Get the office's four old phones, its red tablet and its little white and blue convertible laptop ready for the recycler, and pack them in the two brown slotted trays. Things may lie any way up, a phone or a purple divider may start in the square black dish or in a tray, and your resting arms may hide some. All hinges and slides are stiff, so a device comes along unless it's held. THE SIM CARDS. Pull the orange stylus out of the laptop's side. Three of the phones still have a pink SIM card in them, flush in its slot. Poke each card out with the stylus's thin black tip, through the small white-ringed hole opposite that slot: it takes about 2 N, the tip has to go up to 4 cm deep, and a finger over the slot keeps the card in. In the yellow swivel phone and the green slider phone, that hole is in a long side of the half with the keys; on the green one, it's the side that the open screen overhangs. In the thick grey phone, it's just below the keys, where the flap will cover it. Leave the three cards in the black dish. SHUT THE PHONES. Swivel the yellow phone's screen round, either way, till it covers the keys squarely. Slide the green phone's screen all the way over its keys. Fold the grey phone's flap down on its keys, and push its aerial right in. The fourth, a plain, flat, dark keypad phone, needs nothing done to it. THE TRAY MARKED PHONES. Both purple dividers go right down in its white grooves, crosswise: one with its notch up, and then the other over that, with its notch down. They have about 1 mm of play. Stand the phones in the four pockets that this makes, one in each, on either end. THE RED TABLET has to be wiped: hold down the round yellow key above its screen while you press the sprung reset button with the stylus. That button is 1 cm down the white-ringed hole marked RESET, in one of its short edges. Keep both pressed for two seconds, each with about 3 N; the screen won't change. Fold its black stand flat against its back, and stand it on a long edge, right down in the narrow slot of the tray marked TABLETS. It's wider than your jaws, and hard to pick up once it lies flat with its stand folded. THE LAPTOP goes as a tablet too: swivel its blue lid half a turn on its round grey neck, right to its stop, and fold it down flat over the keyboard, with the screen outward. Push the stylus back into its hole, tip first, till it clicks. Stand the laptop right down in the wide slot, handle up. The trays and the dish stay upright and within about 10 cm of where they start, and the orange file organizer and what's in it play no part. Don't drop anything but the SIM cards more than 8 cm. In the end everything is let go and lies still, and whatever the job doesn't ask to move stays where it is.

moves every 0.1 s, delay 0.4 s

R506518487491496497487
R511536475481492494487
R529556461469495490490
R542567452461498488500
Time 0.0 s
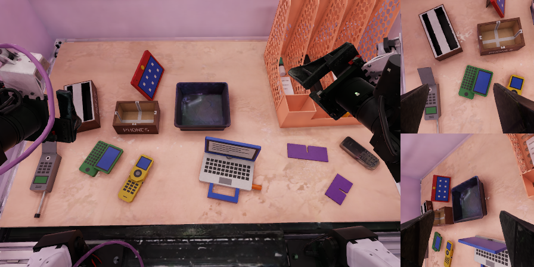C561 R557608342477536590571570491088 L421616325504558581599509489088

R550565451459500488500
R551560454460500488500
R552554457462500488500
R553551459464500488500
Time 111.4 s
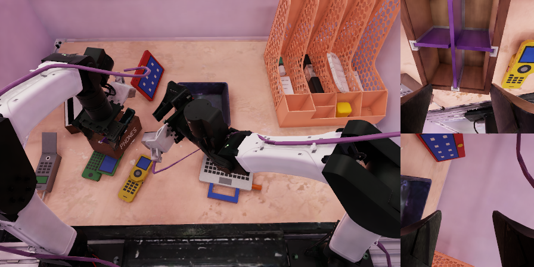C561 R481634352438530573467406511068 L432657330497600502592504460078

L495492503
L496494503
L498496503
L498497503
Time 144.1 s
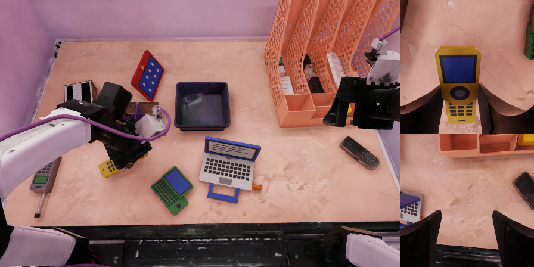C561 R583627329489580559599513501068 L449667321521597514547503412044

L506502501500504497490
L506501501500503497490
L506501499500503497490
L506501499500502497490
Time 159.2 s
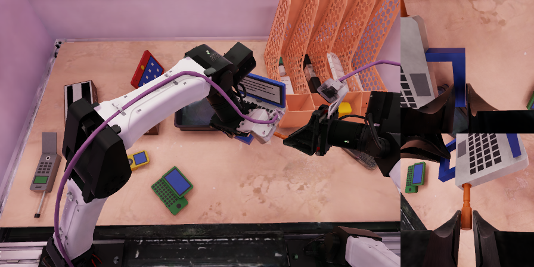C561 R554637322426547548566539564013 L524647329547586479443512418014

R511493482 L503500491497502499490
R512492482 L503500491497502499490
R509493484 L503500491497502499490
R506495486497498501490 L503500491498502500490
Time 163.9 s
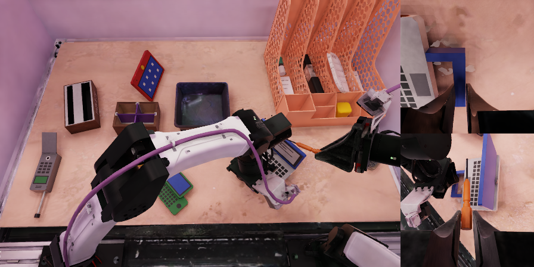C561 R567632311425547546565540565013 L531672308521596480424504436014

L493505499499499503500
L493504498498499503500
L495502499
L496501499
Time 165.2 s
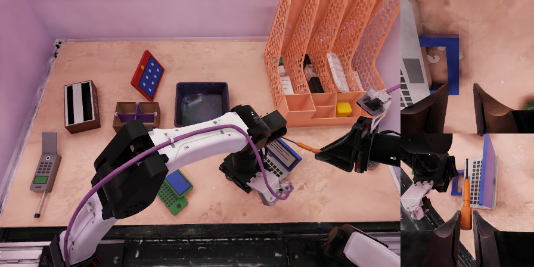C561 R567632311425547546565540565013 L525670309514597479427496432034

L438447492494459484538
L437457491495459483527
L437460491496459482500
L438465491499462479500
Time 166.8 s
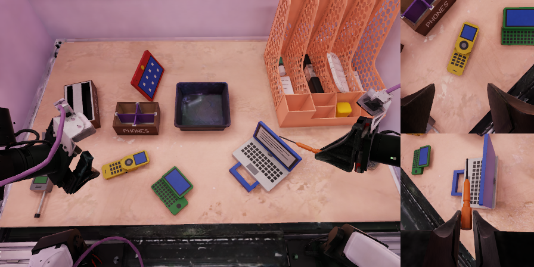C561 R567632311425547546565540565013 L432636306546569555573506432072

L432526505515474499500
L447525503513479499500
L458522503512483499500
L471518504511489499500
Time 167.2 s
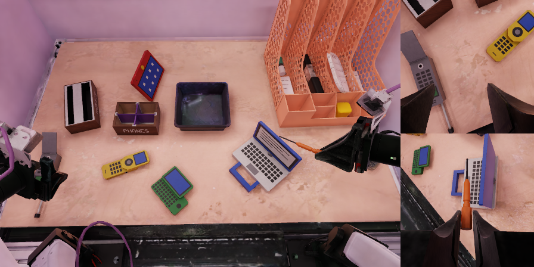C561 R567632311425547546565540565013 L407645305522560577595506469072

L480517504509492499500
L487507506508496501500
L491497507507499503500
L493490508507501504500
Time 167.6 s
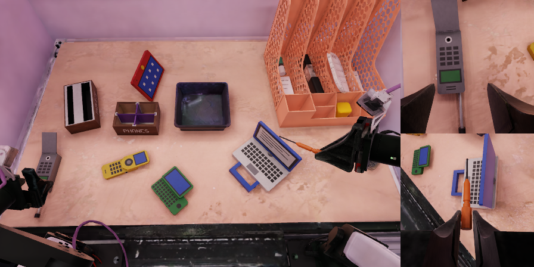C561 R567632311425547546565540565013 L392659302505556582600500494072

L496490507507501502500
L497491507506501501500
L498491507506501501500
L499493506505501501500
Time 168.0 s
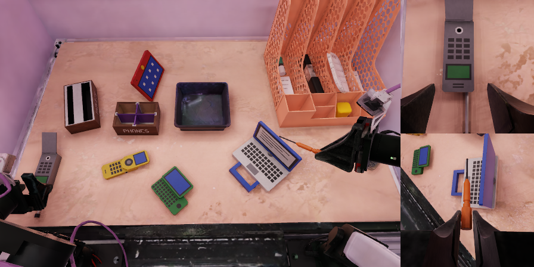C561 R567632311425547546565540565013 L389664301501555584600499500072

L500495504504501501500
L500497502
hold
hold
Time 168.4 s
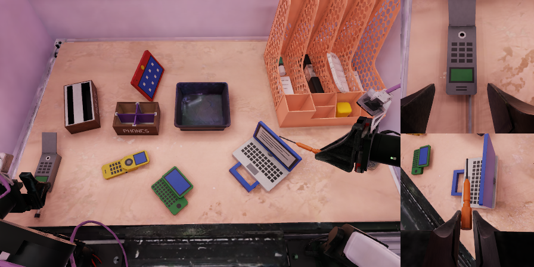C561 R567632311425547546565540565013 L388662302500552585600500500072

L501501499
L501501499
hold
hold
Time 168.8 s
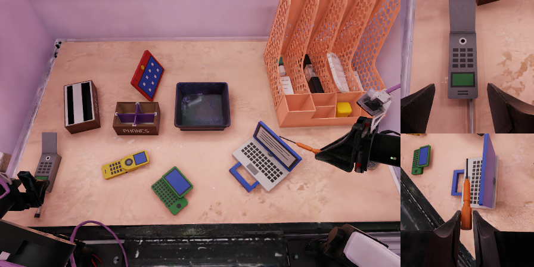C561 R567632311425547546565540565013 L387661303501549587600501499072

hold
hold
hold
hold
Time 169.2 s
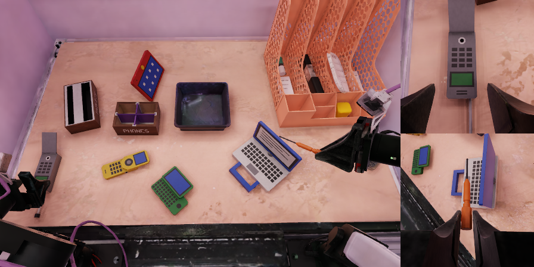C561 R567632311425547546565540565013 L388661303501549587600500499072

L501509504
L501516507499500499500
L501519510
L498518511
L495514510498500503500
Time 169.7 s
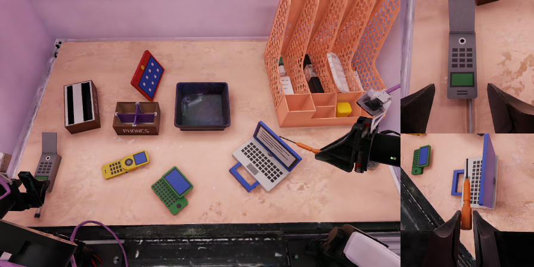C561 R567632311425547546565540565013 L388661303501549587600501499072

L493511509499500504500
L493507506499499503500
L494507506499499503500
L495508506499499503500
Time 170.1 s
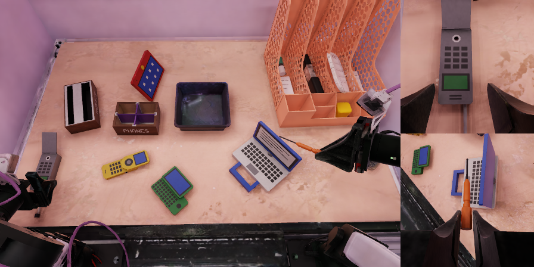C561 R567632311425547546565540565013 L390667305502549587600497499072

L496510507
L497511506
L495507505
L495504504498500503500
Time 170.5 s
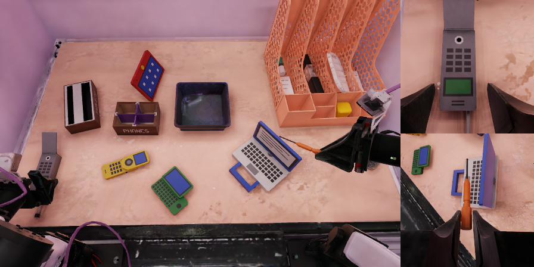C561 R567632311425547546565540565013 L389668306501549587600498499072

L495502503
L497502503
L497502502
L496502502
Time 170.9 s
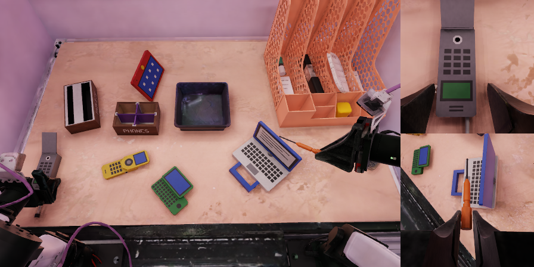C561 R567632311425547546565540565013 L389671308501549587600498500072

L496502502
L496501502
L496498502500500501460
L496497502501500501460
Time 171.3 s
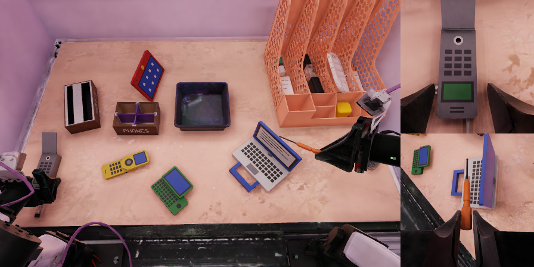C561 R567632311425547546565540565013 L389671308501550587600499499072

L497497501501500501460
L498497501501500501460
L498497502501500501460
L498497502501500501460
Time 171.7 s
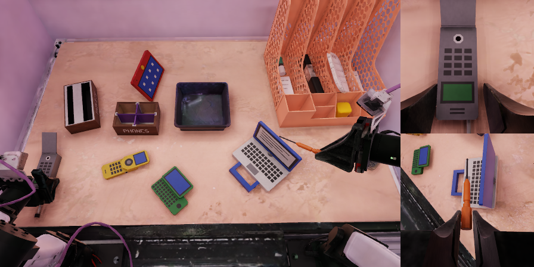C561 R567632311425547546565540565013 L389672308501551586600499499053

L498497501
L498497501
L498497501
L499497502
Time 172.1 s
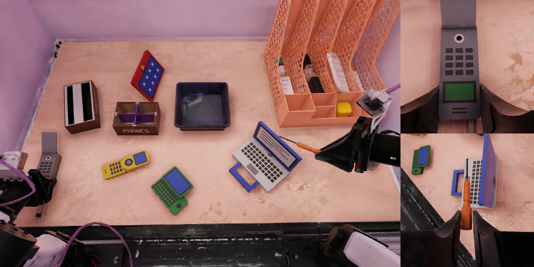C561 R567632311425547546565540565013 L388672308501551586600499500046

L499497501
L499498501
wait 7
L504491496497498495490
L508482491494496491490
L516472498493498495490
L526471504492500498490
L545477514493507501490
L554479522494512504490
L557480527496515508490
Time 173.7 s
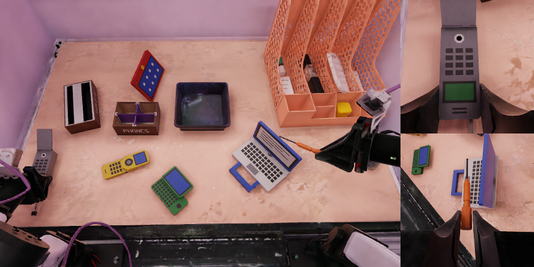C561 R567632311425547546565540565013 L387666308498550586600502501046

L556477532498516511490
L557478534499517513490
L557479536501518514490
R495497512490505499490 L557483537501519515490
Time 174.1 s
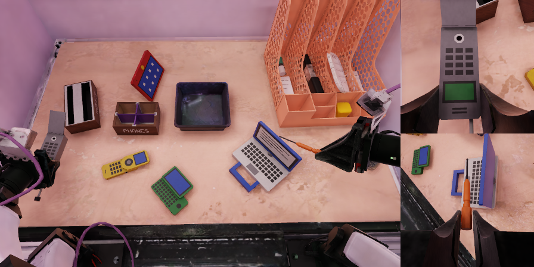C561 R567632311425547546565540565013 L401654316507550586598511486046

R490494524480509499490 L557487539501519515490
R474487534462518503490 L560491539502521515490
R461482538447527507490 L563492540504523516490
R453482543441536508490 L563496541505524516490
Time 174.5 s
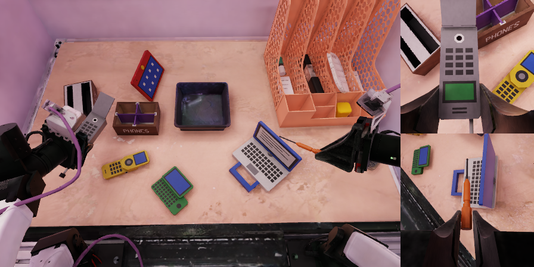C561 R567632311425548546565540564013 L426646327528551581587522456046

R448482547439542507490 L562499542506524516490
R443483554443547504490 L562504542506524516490
R440485558446550502490 L561508540505524516490
R437490561451552501490 L561510541506522514490
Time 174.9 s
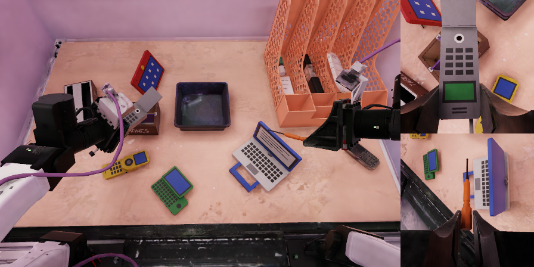C561 R560628317427558536568554550013 L447644336543556570570528434046

R437493563456554501490 L560512540505520512490
R442498555464549502490 L546516533503514509490
R449501547471544502490 L535517526502510508490
R459501537480534503490 L516515514501505506490
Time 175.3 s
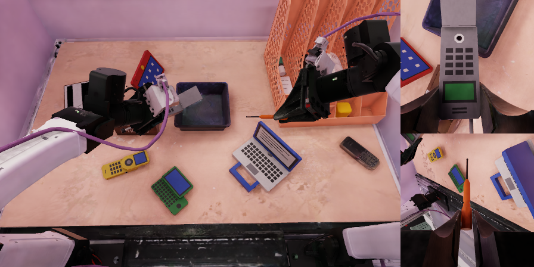C561 R542623331435573521573568488013 L472646348556563555541536416046

R463500535488527504490 L505510507501502505490
R473504527494518503490 L497506503500500504490
R481508521498512502490 L496505503500500504490
R487512514500507500490 L496505504500500503490
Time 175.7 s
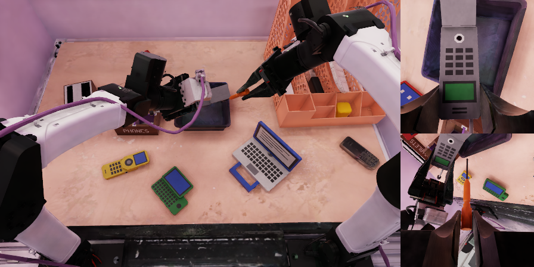C561 R525623344443580517561555443013 L489649357561564547525541412046

R490514510500505499490 L496505504501500503490
R491512506 L496506503500499503490
R493512504 L496506502
R495510503 L496504502
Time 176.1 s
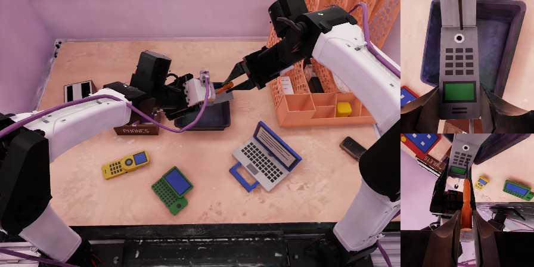C561 R516625351445581518546548425013 L491650358561565545522541411046

R495509503 L498501501
R495509502 L499499501
R495509502
R496508502
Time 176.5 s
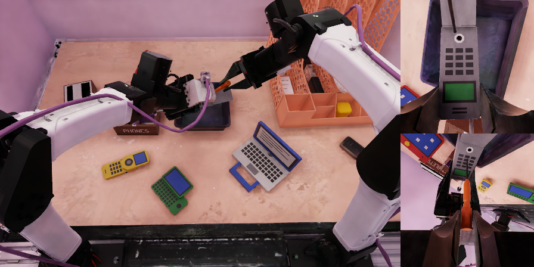C561 R515626352445581519544548424013 L491651359559567545521541411046

R498504502
R499501502
hold
hold
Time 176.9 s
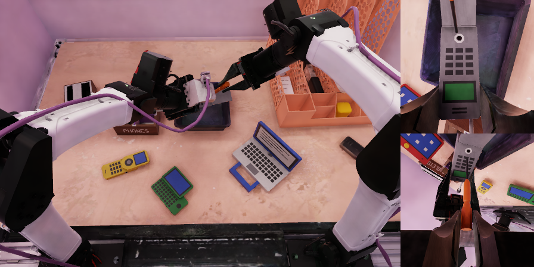C561 R514628352446582519544547424013 L490651359558567545521542412046

hold
hold
R500502499
R500505500499499501490
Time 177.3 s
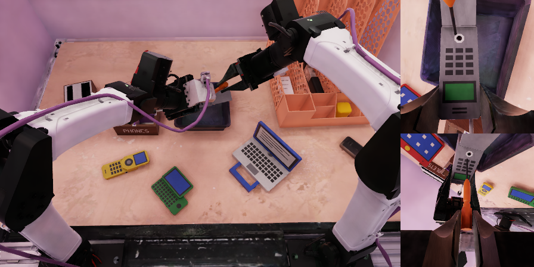C561 R514629353446582520544548424013 L490651359558567545521542412046

R500508501
R500507502
R500505502
R500502502
hold
R500499501
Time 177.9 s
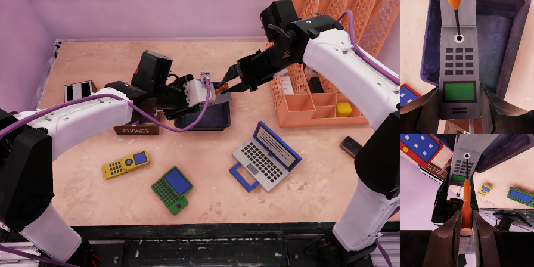C561 R514630353447582520544547423013 L490651359558567545521542412046

hold
hold
R500499501
R500499500
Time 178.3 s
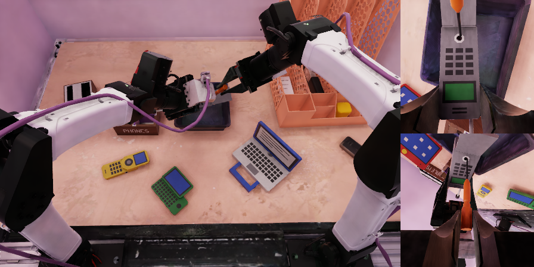C561 R514632353447582520544547423013 L490651359558567545521542412046

hold
R500498500
R500498500
hold
hold
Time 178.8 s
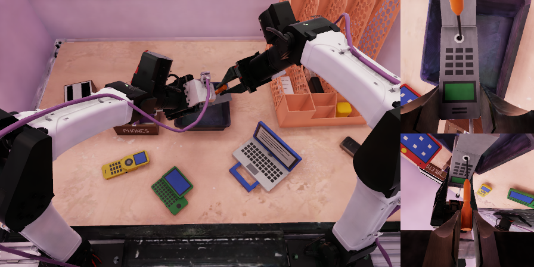C561 R513632353446582519544547423013 L490651359558567545521542412046

hold
hold
hold
hold
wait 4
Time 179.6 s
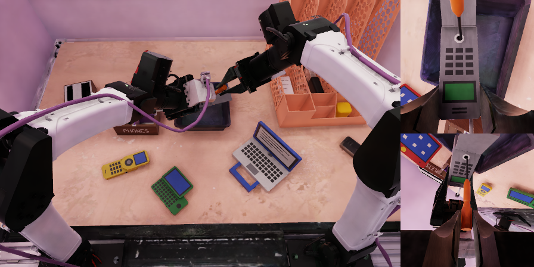C561 R513632353445582519544547424013 L490651359558567545521542412046

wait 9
R500499501
R501499502
hold
hold
R501503499
R501504499
R501503499
R501503499
R501503500
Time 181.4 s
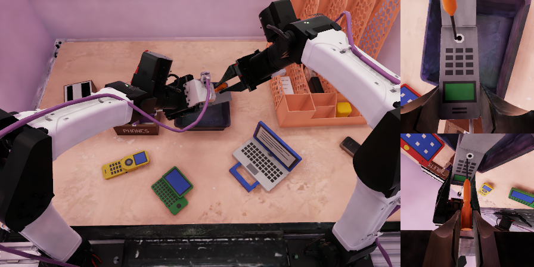C561 R513630354445581520544548424013 L490651359558567545521542412046

R501503500
R501502500
hold
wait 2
R498502500
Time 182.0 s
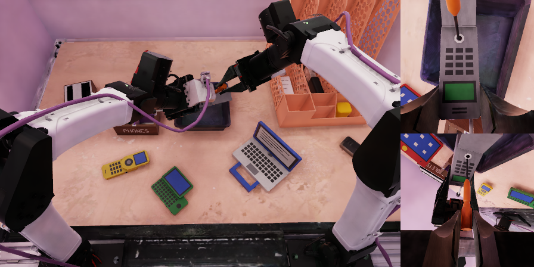C561 R513631353445582519544547424013 L490651359558567545521542412046

R496503500
R496505500
R496507501
R496506502
R497506502
R497505501
R497504501
R497504501
R497504501
R498504501
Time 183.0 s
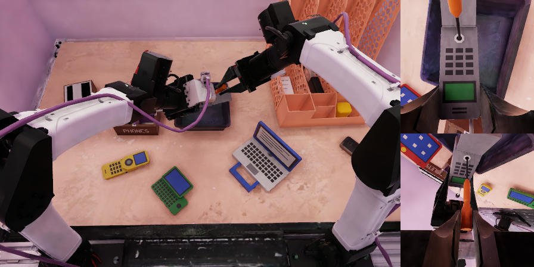C561 R513632354446582518545547424013 L490651359558567545521542412046

R499503501
hold
hold
hold
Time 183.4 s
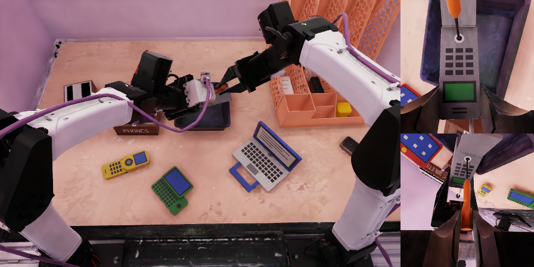C561 R513632354445582519544547424013 L490651359558567545521542412046

R498502502501500500490
R497504504
R497504504
R496505505
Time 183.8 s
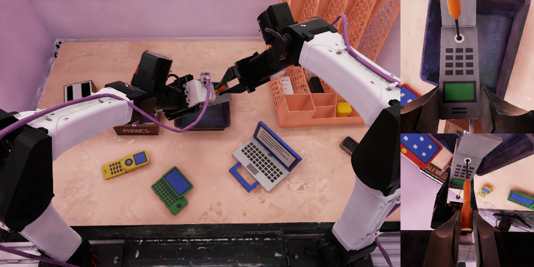C561 R513633354445582519544547424013 L490651359558567545521542412046

R496506505
R496505504
R495507504
R495506504
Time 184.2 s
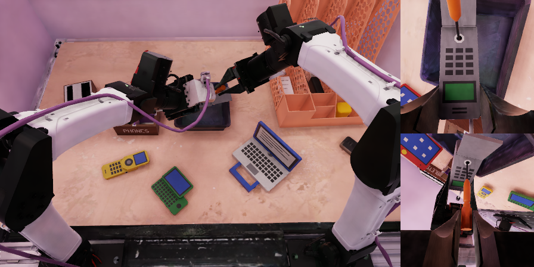C561 R512634355445582519544547424013 L490651359558567545521542412046

R496505504
R496506503
R496507502
R496506501
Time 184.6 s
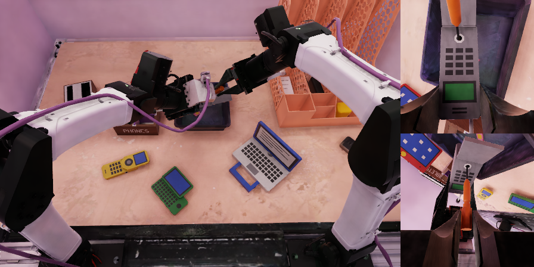C561 R512636355445582519544547424013 L490651359558567546521542412046

R497504501
R498502500
hold
hold
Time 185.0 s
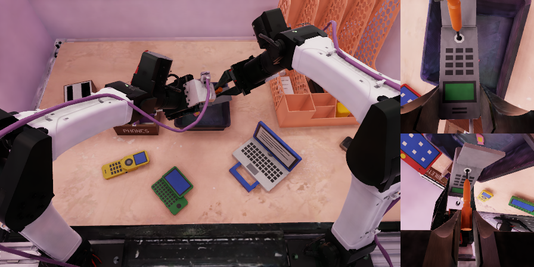C561 R511638356445581520544548424013 L490651359558567546521542412046

hold
hold
R504495496499500499490
R509490493498500499490
